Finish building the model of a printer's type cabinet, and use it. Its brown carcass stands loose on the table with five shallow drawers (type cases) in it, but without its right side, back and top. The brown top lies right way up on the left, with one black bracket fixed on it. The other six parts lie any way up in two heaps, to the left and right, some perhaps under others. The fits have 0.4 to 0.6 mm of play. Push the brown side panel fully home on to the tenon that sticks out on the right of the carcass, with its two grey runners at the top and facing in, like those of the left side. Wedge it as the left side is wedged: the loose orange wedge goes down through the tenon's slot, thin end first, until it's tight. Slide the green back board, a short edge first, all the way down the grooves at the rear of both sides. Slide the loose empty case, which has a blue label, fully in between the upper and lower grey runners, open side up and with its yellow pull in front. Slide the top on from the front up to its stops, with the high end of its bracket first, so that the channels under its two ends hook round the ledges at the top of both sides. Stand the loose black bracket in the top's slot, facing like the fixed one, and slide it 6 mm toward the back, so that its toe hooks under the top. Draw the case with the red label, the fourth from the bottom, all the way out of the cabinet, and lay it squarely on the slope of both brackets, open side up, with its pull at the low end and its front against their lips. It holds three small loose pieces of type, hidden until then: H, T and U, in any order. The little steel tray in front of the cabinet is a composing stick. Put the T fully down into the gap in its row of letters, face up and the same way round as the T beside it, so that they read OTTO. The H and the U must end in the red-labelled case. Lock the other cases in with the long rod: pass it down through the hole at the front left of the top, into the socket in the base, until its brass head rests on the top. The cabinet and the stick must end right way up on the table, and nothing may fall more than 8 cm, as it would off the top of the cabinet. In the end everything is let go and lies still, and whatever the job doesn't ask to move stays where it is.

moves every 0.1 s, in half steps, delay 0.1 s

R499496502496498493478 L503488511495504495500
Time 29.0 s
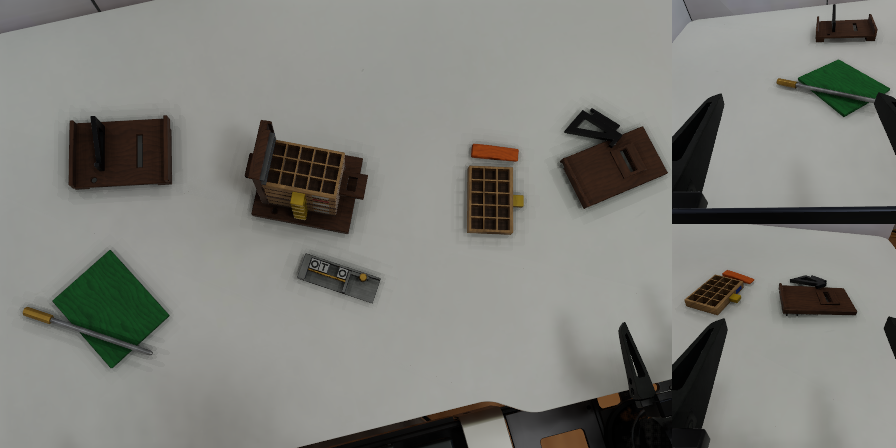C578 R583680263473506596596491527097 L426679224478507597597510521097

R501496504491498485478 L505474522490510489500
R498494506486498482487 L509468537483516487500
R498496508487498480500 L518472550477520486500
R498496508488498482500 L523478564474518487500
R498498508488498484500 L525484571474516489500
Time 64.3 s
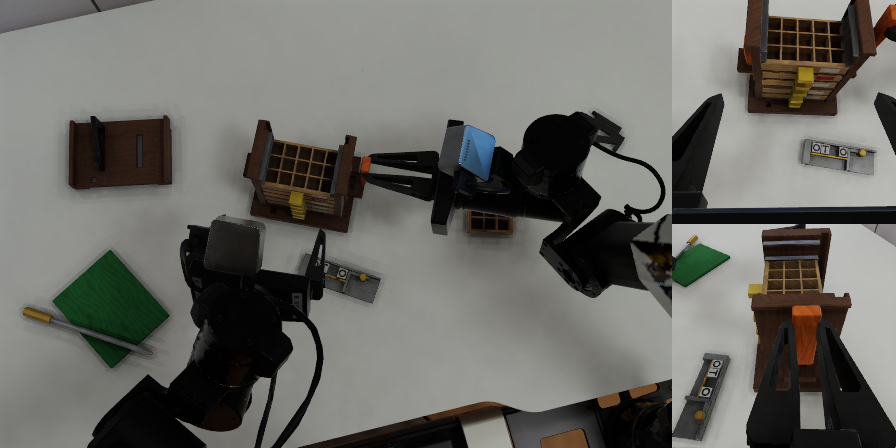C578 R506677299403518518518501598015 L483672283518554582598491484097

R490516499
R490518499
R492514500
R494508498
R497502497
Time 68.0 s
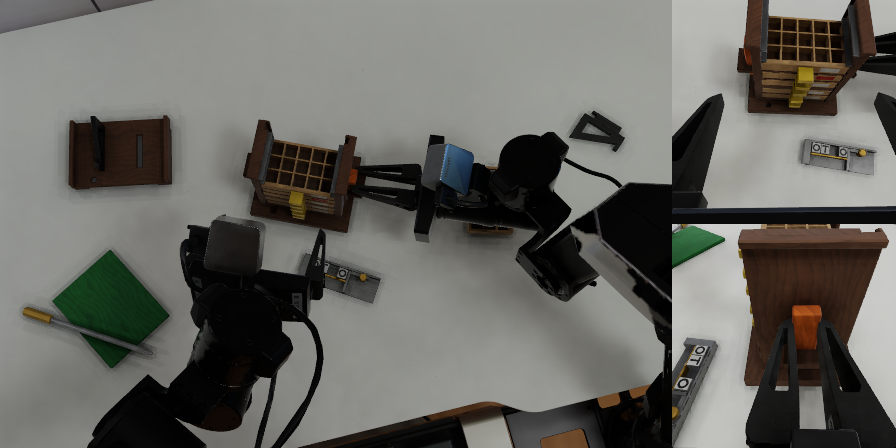C578 R503689299403515518518499598016 L483672283518554582598491484097

R496500499 L471510492483474494460
R498498499500500500522 L455510488481468493460
R498500499500500500522 L448510486484466492460
R513496497502500501517 L440516484483466494469
R526494494 L438516484483466494485
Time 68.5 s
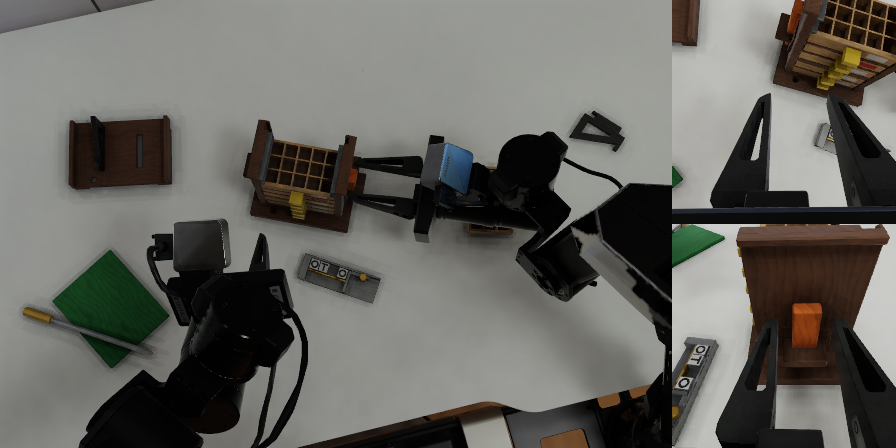C578 R503689299403516518518501598035 L475677280503565576598485509031

R535492493 L438516486484464492500
R536488495 L438518484484464492500
R531472493500498494500 L438520486483466494500
R525456492495496486500 L436522485483466494500
R520428487493496486500 L436522485481466493500
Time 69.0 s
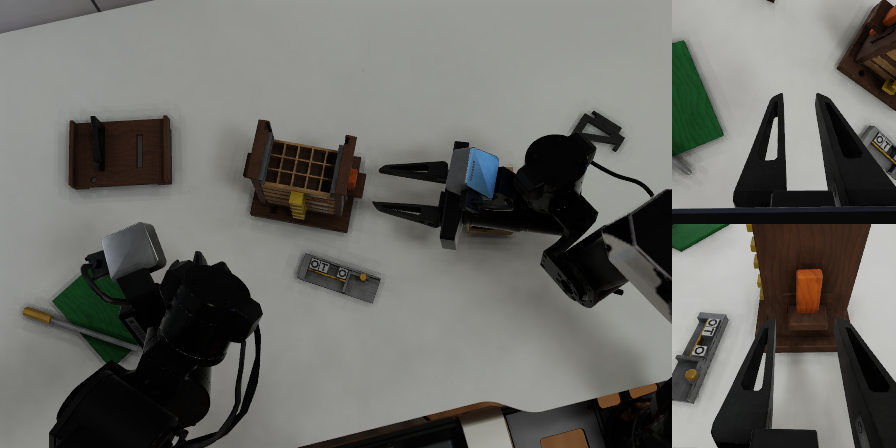C578 R511689297404522516517503598037 L460682275487576564590482540022

R517416484493498488500 L436522483479466493500
R509438490 L436520483479466493500
R501466498 L434522483479466493500
R499494502 L432522482481464493500
L432520482483464494500
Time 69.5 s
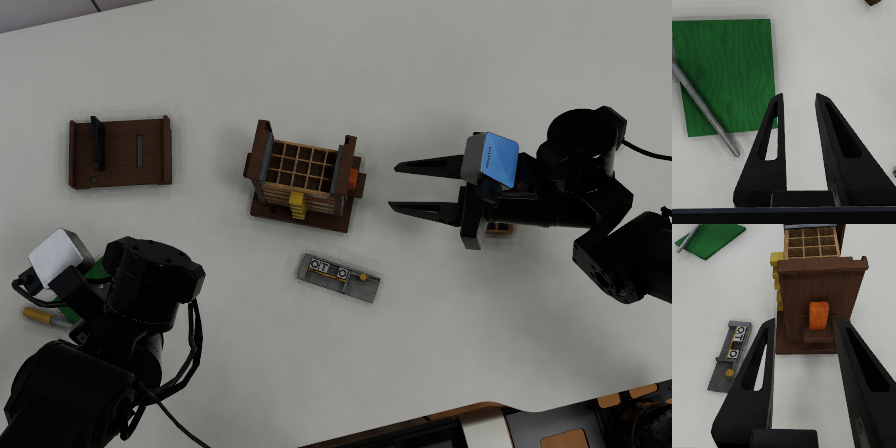C578 R513677294405529513516506599037 L444687271476586545573485567022

L433520480484464492500
L431520480482464491500
L433520480481464493500
L442518485483468494500
L454516486487476495500
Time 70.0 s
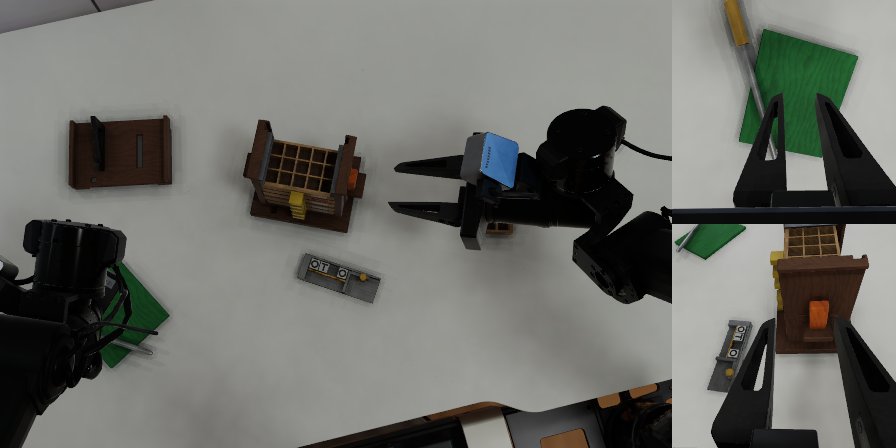C578 R513677294405529513516506599037 L429691266472593524549493587022

L462516488491480496500
L470514490493484496500
L477512494495488497500
L481510495495490497500
L485508496497492497500
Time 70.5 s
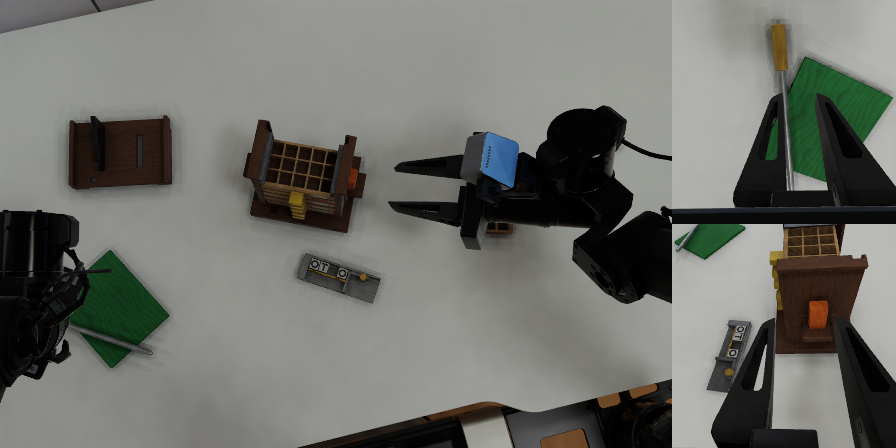C578 R513677294405529513516506599037 L421694263472595514537497593022

L485508496496492499500
L487508495496492499500
L487508495497492497500
L488506497497494497500
L492504498
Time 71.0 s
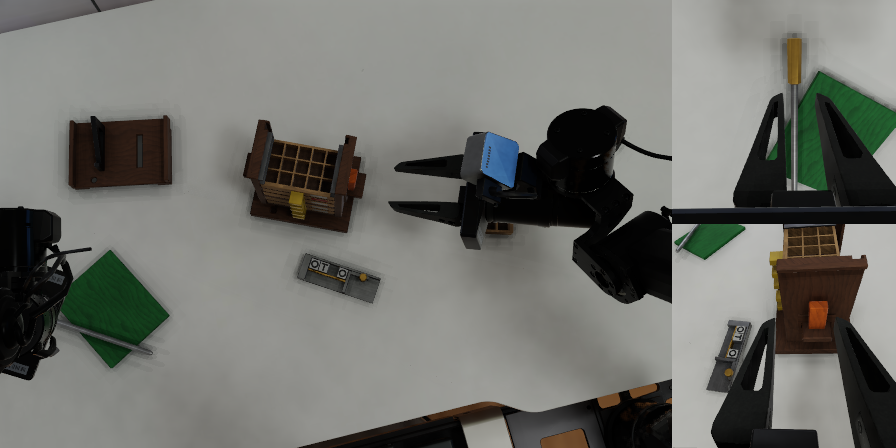C578 R513677294405529513516506599037 L418696262473596510531499595022

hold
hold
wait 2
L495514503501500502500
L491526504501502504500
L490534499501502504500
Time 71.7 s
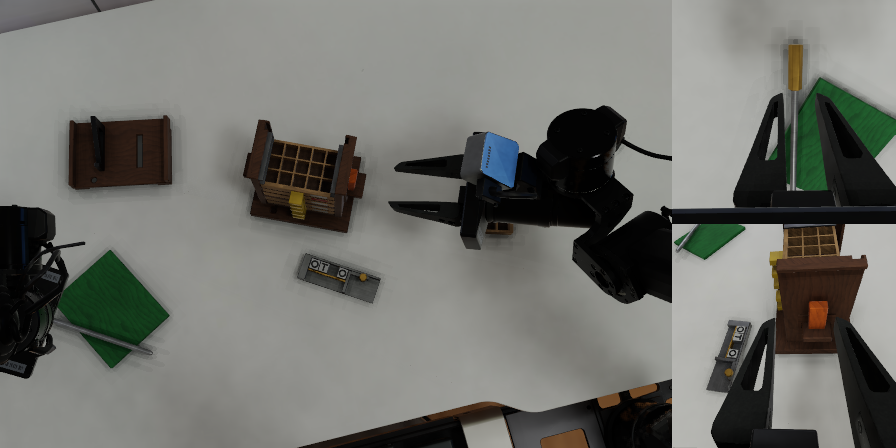C578 R513677294405529513516506599037 L417697263473596510530499595022

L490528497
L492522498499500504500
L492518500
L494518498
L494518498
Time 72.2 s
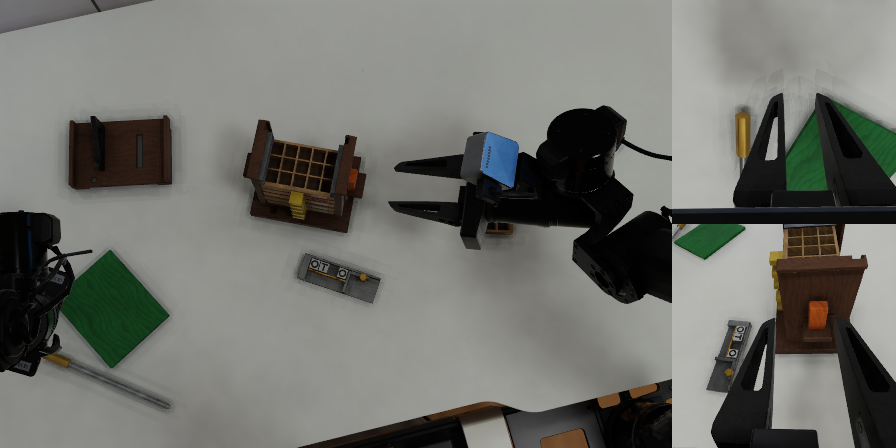C578 R513677294405529513516506599037 L415703263471595511531499595022

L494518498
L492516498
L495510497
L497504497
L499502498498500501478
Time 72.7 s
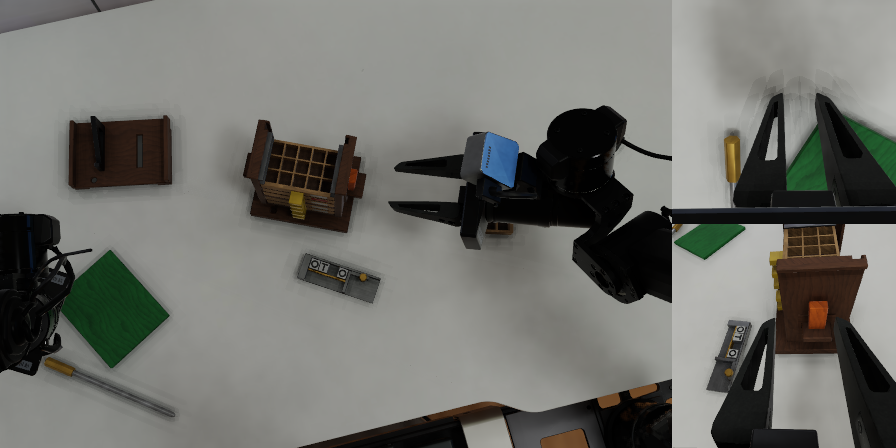C578 R513677294405529513516506599037 L414705263471595510531499595022

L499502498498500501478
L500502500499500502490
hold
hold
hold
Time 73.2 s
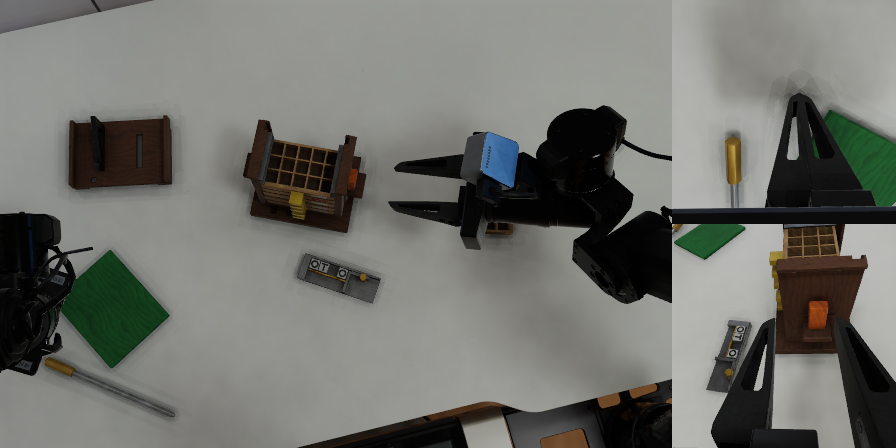C578 R513677294405529513516506599037 L414706263470595510531500595000

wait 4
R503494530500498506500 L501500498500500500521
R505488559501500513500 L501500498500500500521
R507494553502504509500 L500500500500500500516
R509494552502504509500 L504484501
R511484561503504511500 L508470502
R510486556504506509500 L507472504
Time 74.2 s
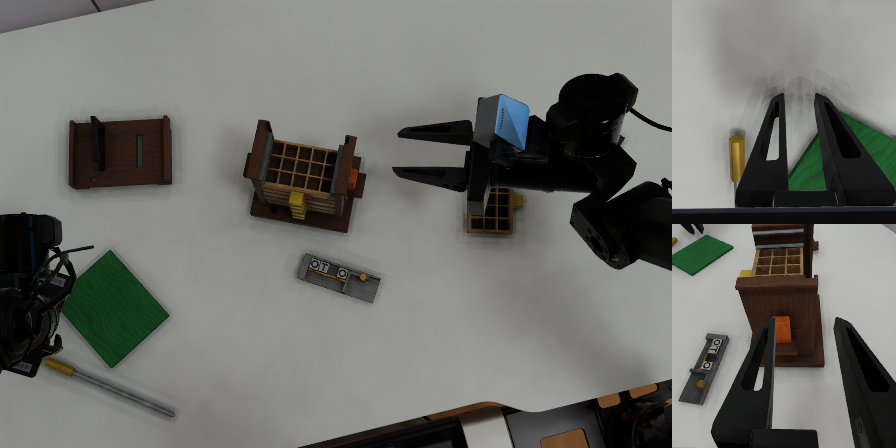C578 R515674305403521513515505599037 L414705262470595508531501595021

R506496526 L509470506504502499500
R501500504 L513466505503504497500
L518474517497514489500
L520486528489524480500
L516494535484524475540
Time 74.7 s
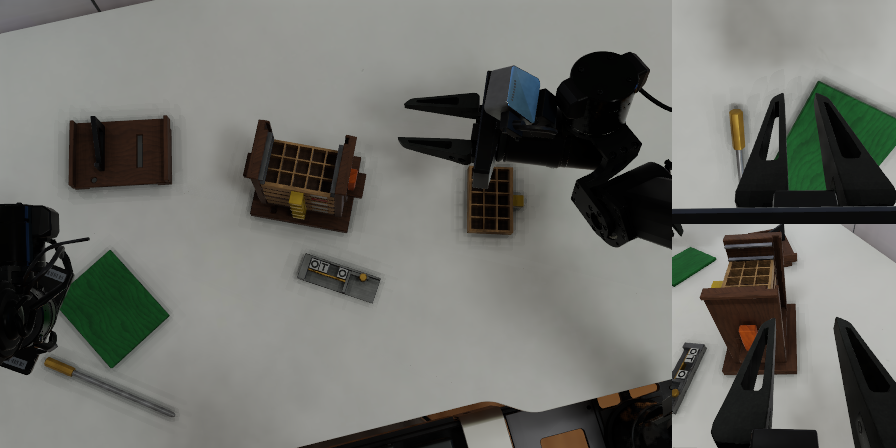C578 R516673310403518516517505598037 L418698264475596509538501592021

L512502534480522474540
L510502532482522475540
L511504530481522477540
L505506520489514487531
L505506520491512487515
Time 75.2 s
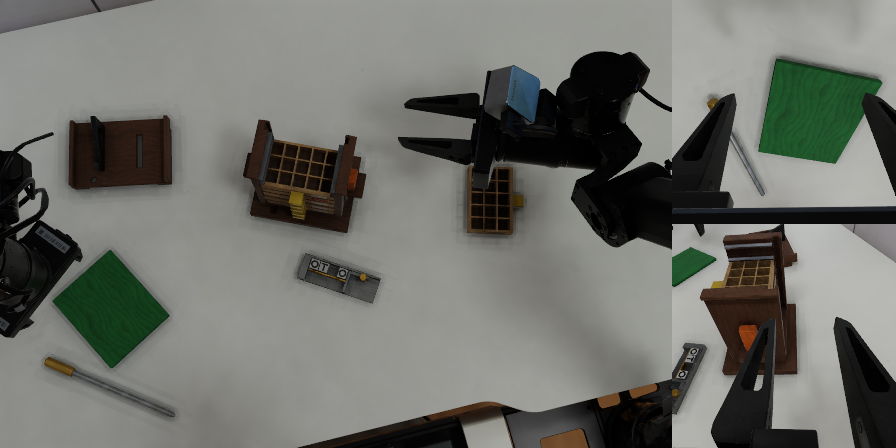C578 R516673310403518516517505598037 L422696271495600499557504582087

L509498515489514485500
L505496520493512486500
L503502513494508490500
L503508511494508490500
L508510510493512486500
